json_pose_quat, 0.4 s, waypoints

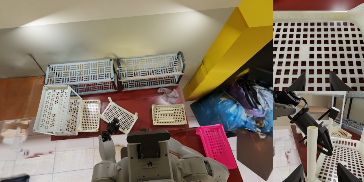R 257 43 156, 35 94 4, 94 -35 5, 42. L 358 201 77, 57 -42 -71, -59 -81 0, 31. Camera 80 45 1431, 39 -2 -92, -8 -100 -1
{"right": {"position": [0.257, 0.043, 0.156], "rotation": [0.399, -0.559, -0.409, -0.601], "gripper": 0.042}, "left": {"position": [0.358, 0.201, 0.077], "rotation": [0.118, 0.878, -0.288, 0.365], "gripper": 0.031}}

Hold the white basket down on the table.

{"right": {"position": [0.253, 0.069, 0.160], "rotation": [0.418, -0.564, -0.399, -0.590], "gripper": 0.044}, "left": {"position": [0.363, 0.199, 0.076], "rotation": [0.117, 0.878, -0.287, 0.366], "gripper": 0.032}}
